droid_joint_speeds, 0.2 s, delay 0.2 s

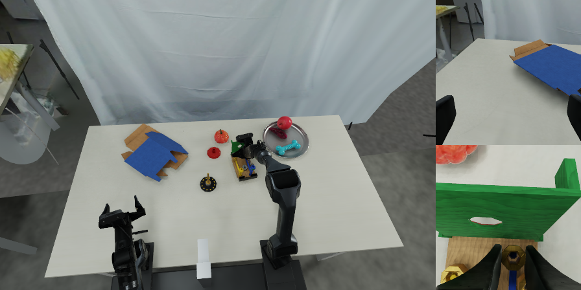R joints -17 118 -73 2 21 -4, 474 -192 51, 48 10 -87, 21 -98 1, 20. L joints 14 1 -1 -1 21 2, 170 334 170, 92 30 -25, 31 -95 -2, 100. Camera -149 -11 1054, 56 -4 -83, -3 -100 3

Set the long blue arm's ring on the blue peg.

[0.00, 0.01, 0.00, 0.00, -0.01, 0.00, 0.84, 0.00, 0.00, 0.00, 0.00, 0.00, 0.00, 0.00]
